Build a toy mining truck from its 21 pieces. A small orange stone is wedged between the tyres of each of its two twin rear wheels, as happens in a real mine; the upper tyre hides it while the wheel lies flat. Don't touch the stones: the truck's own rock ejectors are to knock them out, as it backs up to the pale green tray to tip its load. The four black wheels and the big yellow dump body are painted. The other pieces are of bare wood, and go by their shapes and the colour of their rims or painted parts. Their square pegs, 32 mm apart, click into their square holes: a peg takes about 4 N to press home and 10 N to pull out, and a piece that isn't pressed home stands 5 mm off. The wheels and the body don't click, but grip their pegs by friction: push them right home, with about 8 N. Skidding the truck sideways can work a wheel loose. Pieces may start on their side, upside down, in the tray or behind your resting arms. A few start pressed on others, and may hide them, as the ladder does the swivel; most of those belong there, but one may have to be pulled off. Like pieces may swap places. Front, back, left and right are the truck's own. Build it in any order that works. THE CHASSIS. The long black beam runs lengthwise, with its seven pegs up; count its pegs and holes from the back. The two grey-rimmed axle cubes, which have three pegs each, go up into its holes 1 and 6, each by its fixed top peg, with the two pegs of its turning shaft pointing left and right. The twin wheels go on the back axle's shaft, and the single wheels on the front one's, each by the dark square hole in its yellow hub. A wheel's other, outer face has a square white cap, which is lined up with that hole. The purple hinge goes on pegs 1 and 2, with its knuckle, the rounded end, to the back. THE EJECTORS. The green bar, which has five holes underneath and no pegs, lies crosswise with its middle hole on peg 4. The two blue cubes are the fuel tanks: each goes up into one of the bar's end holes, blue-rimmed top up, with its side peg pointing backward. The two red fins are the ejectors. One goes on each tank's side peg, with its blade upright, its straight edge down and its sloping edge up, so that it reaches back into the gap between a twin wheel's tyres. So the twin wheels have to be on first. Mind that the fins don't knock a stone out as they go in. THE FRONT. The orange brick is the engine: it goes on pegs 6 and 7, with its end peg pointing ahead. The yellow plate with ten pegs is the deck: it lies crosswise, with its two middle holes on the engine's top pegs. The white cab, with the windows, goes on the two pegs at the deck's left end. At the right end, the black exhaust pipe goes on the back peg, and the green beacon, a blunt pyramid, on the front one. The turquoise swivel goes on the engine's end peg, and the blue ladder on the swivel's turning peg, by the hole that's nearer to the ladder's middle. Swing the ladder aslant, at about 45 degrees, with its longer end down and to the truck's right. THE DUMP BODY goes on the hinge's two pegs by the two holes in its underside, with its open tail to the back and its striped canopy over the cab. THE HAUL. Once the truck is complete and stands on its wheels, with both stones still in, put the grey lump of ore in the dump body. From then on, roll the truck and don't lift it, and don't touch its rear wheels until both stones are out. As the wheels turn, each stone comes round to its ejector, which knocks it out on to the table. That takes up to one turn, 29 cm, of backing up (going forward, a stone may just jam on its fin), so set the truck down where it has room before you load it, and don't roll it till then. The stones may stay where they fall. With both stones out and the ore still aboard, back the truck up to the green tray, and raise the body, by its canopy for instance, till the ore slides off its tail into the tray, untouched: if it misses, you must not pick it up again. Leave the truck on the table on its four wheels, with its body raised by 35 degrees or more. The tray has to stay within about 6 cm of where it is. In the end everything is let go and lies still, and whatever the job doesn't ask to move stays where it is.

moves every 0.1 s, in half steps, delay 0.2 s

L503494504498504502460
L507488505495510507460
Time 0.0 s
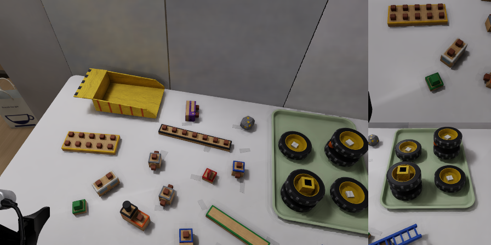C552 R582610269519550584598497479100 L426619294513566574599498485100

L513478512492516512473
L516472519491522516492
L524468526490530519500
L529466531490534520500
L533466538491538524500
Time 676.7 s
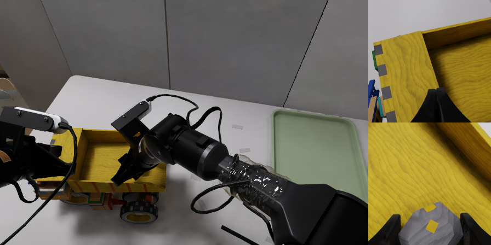C552 R471640333466588534565496576044 L436615322516572568597503474000

L500496502
L500496502
R500502500
R500500500500500500521
R502500500500500500521
R502500500500500500517
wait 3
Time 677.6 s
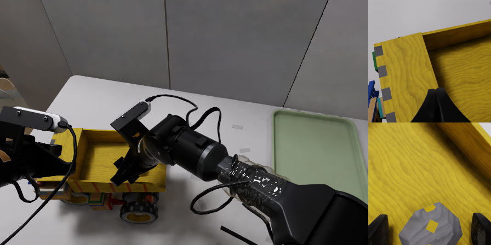C552 R471640333465587534565496576064 L436614322516571568597502474000

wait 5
R500484500 L490498510496498503500
R498470500 L482496520491496506500
R508442498 L466500534482494510500
R515420495500502500500 L457510540474494512500
R543424489498506498500 L449526537467496509500
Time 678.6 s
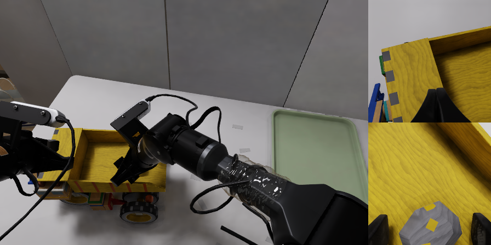C552 R471639332466588533565496576064 L434613325514572568597504476000

R565438486498510498500 L444536534466496503500
R577454486497512496500 L445540528465498501500
R585468486497514496500 L445546520466500495500
R589470487497516496500 L443552512467500489500
R590468489500516498500 L444556508468502484500
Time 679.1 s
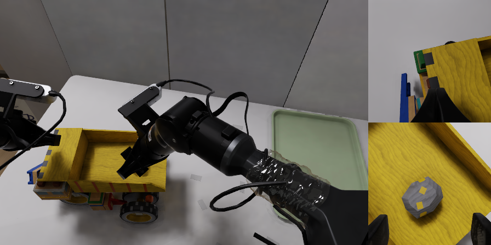C552 R479626329466588534567497575064 L423616333506584554598505481000

R590464489502516500500 L449558501471502480500
R589464487502516500500 L452560496473502477500
R586464490504516501500 L455558491476502474500
R585464488507516503500 L461556488479502470500
R585464486507516503500 L466556483483500467500
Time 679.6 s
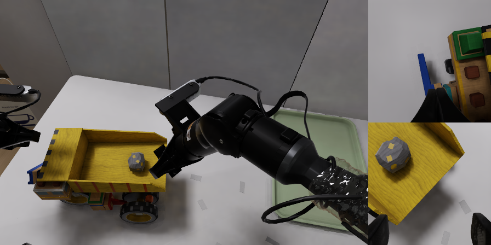C552 R496619325470588537573497568064 L410627335514592536598491484000

R583464487507518503500 L472552481487500466500
R583464487507518505500 L477546480491500465500
R585466484509518504500 L480542484495500466500
R584468482509518504500 L485538485497498468500
R584470480511520506500 L493534485498498470500
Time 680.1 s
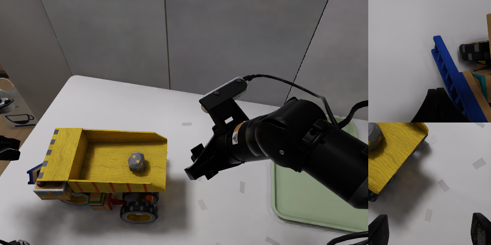C552 R511612322472586542579496561064 L401637333528592528596474488000

R583470478511520506500 L501532485500498471500
R583472476511520506500 L507530486501498473500
R583474474511522506500 L522528489502500479500
R582478471511522506500 L537526492500502482500
R582482471511522506500 L543524493499502486500
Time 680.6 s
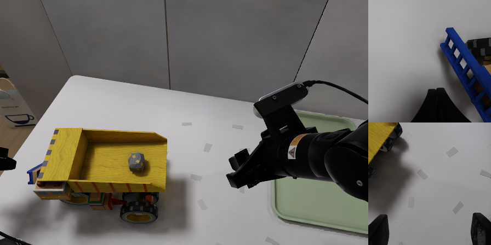C552 R529605315474581552587496550064 L396645331542586529591459491000

R583488468513524505500 L538520496500500490500
R582492464513524505500 L534516495498502492500
R580496463513524505500 L530512496498502492500
R578506461511526506500 L524508497500502492500
R575514460511526504500 L518504496500502492500
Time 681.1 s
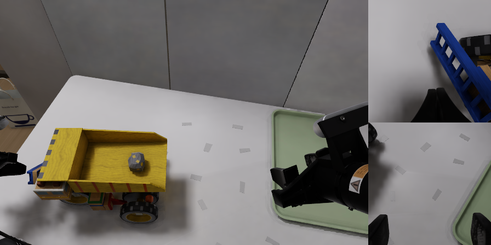C552 R544602308478576561593497538064 L401649330545585529589455492000

R570518463509524502500 L516502497500502492500
R563530468504524501500 L515502495500502492500
R554536474502522500500 L515502495498502492500
R543536479500518498500 L515502495498500492500
R535532482500516498500 L515502495498500492500
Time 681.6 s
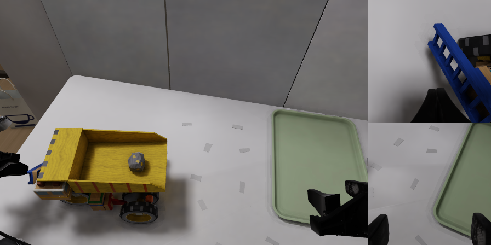C552 R559605299486572569598498522064 L402649330545585529589455491000

R530526486500512498500 L515502495498502492500
R524522489500512500500 L515502495498502492500
R521516492500508500500 L515502495498500492500
R515510495500506500500 L515502495498500492500
R513508495500506500500 L515502495498502492500
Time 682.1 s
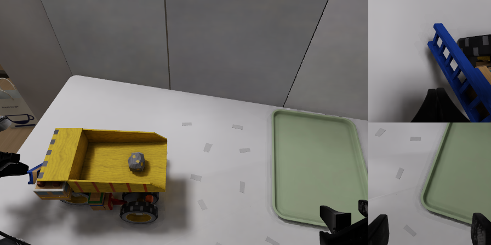C552 R566613294494572569599497512064 L402649330545585529589455491000

R509510494 L515502495498502492500
R511510492500506502500 L515502495498502492500
R511510492500506502500 L515502495498500492500
R507506494 L513502495498500492500
R504502499 L513502495498500492500
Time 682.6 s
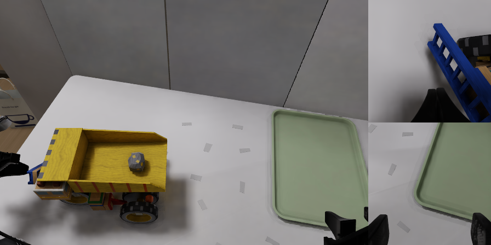C552 R569615293496572569600496509064 L402649330545585529589455491000

L515502495501502494500
L515502495500502492500
L513502495498500492500
L513502495498500492500
L513502495498500492500
L513502495498502492500
L513502495498500492500
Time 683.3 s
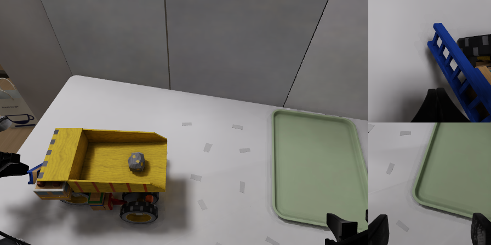C552 R569616292497572569600497508064 L402649330545584529589455491000

L513502495498500492500
L513502495498500492500
L513502495499502494500
L513502495499502494500
L513502495499500494500
L512502498
L510502498500500498500
L514500499
L520500498499500496500
L524500497501500494500
L525498495500500492500
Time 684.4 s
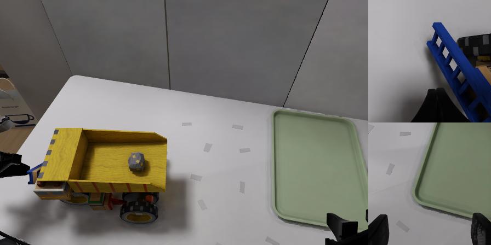C552 R569616292497572569600497507064 L403650330545585528589456491000

L526498497500500492500
L526498497501500494500
L526498499
L526498499
L526498499
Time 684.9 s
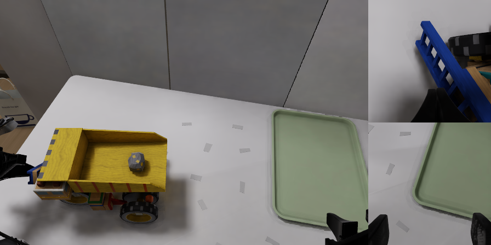C552 R569616292497572569600497507064 L406650330547584528588453491000

L526498499
L528498498
L530498498
L534498497
L536498498
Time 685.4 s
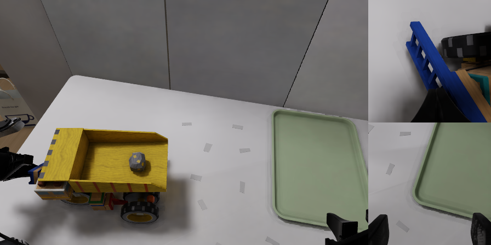C552 R569616292497572569600497507064 L410650330547584528588454491000

L536498498
L536498498
L538498498
L538498498
L540498498
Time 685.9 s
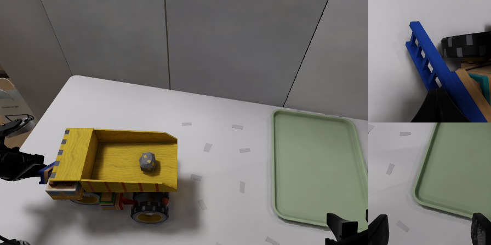C552 R569616292497572569600497507064 L415650330547584528588454491000

L542498497
L544498497
L546498496
L547498498
L545498499
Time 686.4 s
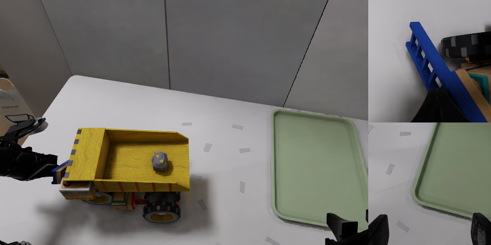C552 R569616292497572569600497507064 L423650330547584528588454490000

L544498497
L544498497
L544498497
L544498497
L542498497
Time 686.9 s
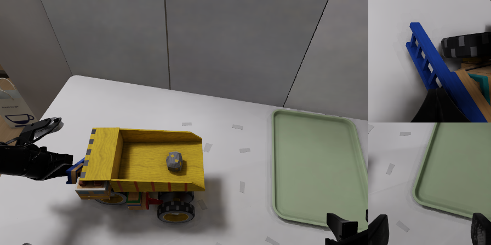C552 R569616292497572569600497507064 L431650330547584528588454490000

L542500497
L542500497
L542500497
L542498495499498494500
L542498495
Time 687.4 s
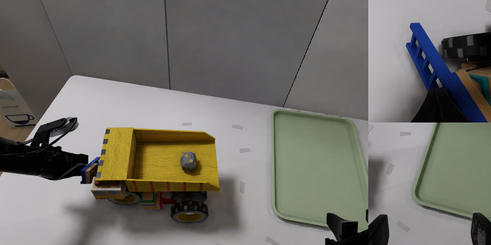C552 R569616292497572569600497507064 L439650330547584528588454490000

L542498495
L542500495
L542500495
L542498495
L542498497
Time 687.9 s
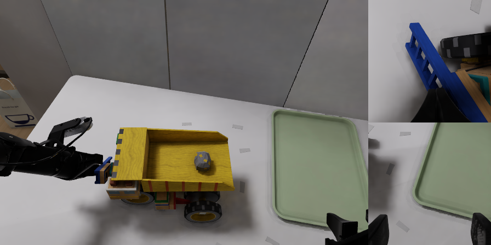C552 R569616292497572569600497507064 L446650330548583528588453490000

L540498498
L542498495
L542498497
L540498498
L539498500
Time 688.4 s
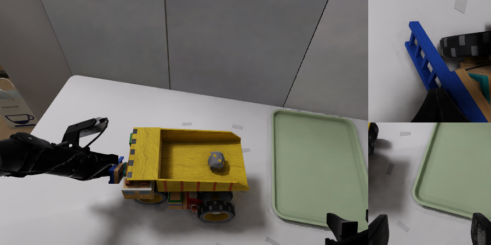C552 R569616292497572569600497507064 L455650330548583528588453490000

L537498502
L536500505
L535502503
L535502503
L533500503
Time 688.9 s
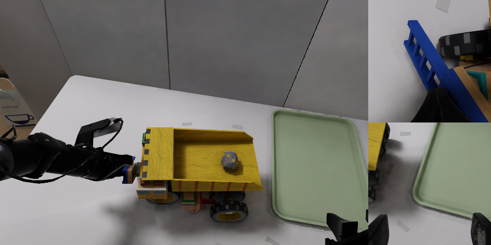C552 R569616292497572569600497507064 L462650330548583529588453490000

L533500501
L531500502
L531502502
L529502502
L529502502
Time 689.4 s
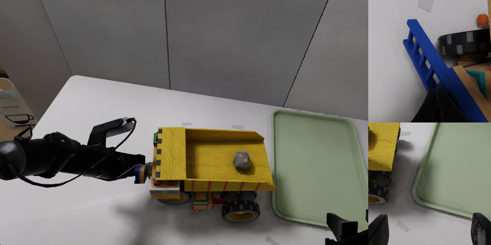C552 R569616292497572569600497507064 L469650329549583528587452490000

L527502502
L527502502
L525502501
L525502501
L523502501
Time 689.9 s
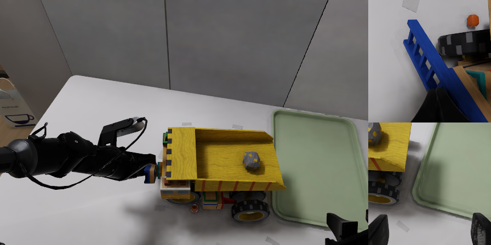C552 R569616292497572569600497507064 L475649330549583528587452491000

L521504502
L519504502
L518504500
L518504500
L516502501
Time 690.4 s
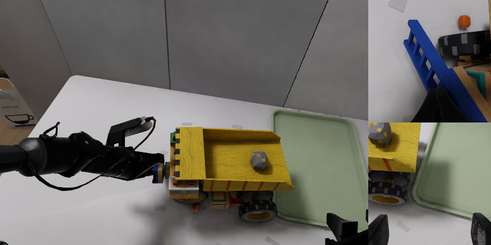C552 R569616292497572569600497507064 L479649330549583528587451492000

L515502501
L515504501
L511504502
L506504501
L502504502
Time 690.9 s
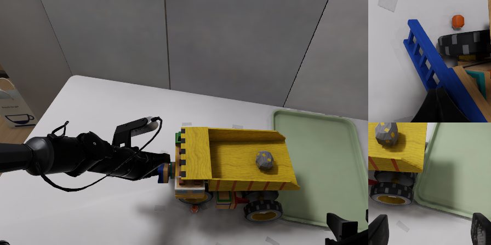C552 R569616292497572569600497507064 L483649330549583528587452492000

hold
hold
hold
hold
hold
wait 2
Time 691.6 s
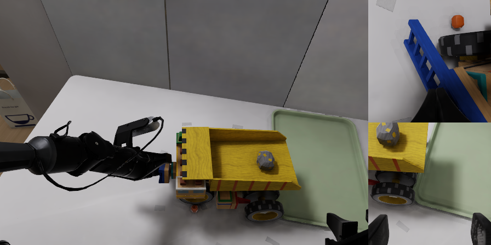C552 R569616292497572569600497507064 L483650330549583528587452492000

hold
L481500498
L463500498500498498500
L453492473492500491500
L454482446487502484500
L483462430480506472500
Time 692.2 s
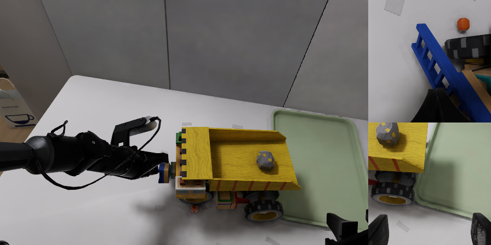C552 R569616292497572569600497507064 L481650331548583529588453491000

L509448425476510464500
L533432444475512458500
L547422460476512456500
L553416491478514456540
L556408515483512457540
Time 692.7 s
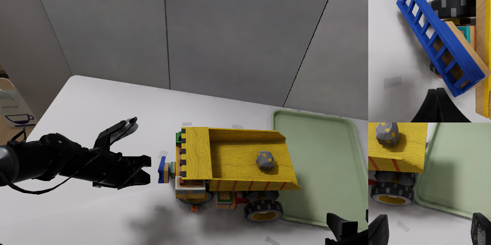C552 R569616292497572569600497507064 L479642320564575515576436496000

L552416532488512462528
L547426539489512466509
L538450533493508475500
L529468522494506483500
L521482514496504489500
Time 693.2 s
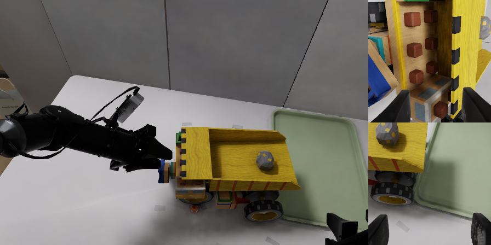C552 R569616292497572569600497507064 L488628325581559504559419498039

L518486508498504490500
L515488505498504490500
L517490503498502492500
L518494500498502492500
L520496500499502494500
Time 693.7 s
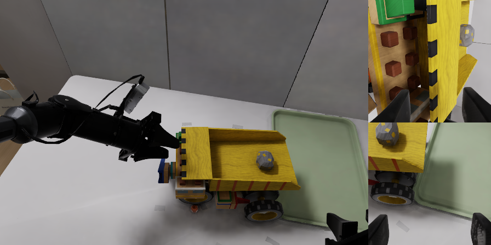C552 R569616292497572569600497507064 L492625329584554501554416499040

L515496501
L508494500
L504494501
L504494501
L504494501
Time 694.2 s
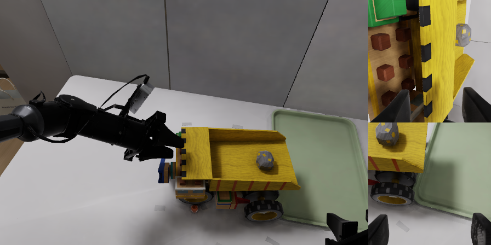C552 R569616292497572569600497507064 L495625330585552500552415498040

L504496499
L504496499
L502494500
L502496500
L502496500
L502496500
L502496500
L502496500
L502496500
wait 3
L510506498
L518512500
L529518500
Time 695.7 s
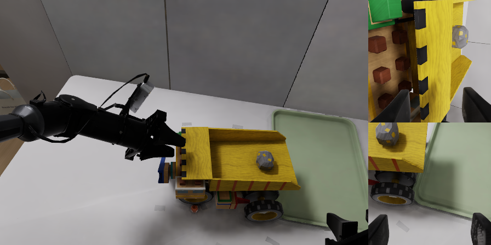C552 R569616292497572569600497507064 L495624330586551501551414498040

L535520501
L540518504
L544516505
L534494505
L525472503501500504500
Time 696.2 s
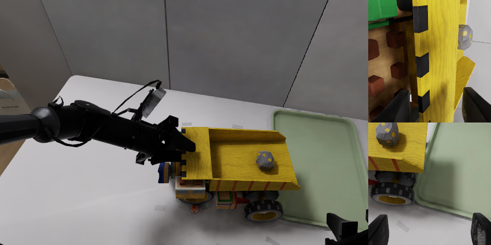C552 R569616292497572569600497507064 L501628329586551499551414499040

L519458502499498506500
L516454501500498508500
L516450501502500508500
L518448500504500507500
L521448502504498507500
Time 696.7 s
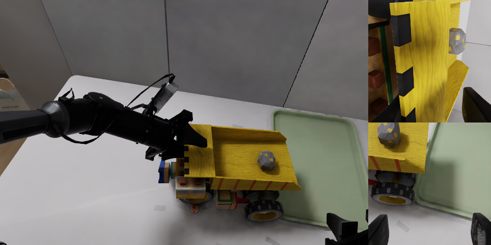C552 R569616292497572569600497507064 L507624330584554499554416500040

L523448501504498507500
L525450501504498507500
L527450502504496507500
L529450502504496507500
L529452502502496508500
